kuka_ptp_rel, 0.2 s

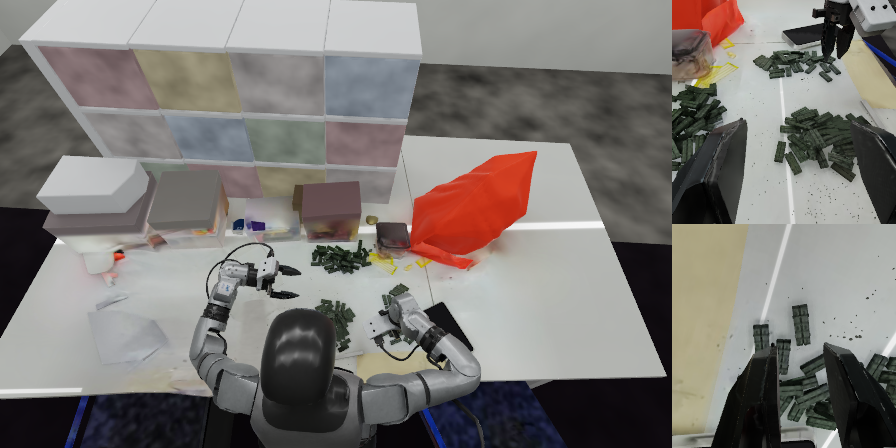R joints -39 -69 45 -20 -13 18 74, 225 -185 55, 0 8 -100, 90 44 3, 25. L joints -39 47 -12 12 -29 13 -79, 296 79 158, 5 -96 -29, -100 -6 1, 59. Camera -110 -48 1073, 55 3 -83, 7 -100 1

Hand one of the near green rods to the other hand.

R: PTP_REL {A1 -1.92, A2 1.32, A3 2.12, A4 1.20, A5 -2.09, A6 -1.59, A7 1.43}
R: GRIP(24.4)
L: PTP_REL {A1 -2.53, A2 0.94, A3 -4.43, A4 3.04, A5 -2.40, A6 -3.73, A7 -0.24}
L: GRIP(58.5)
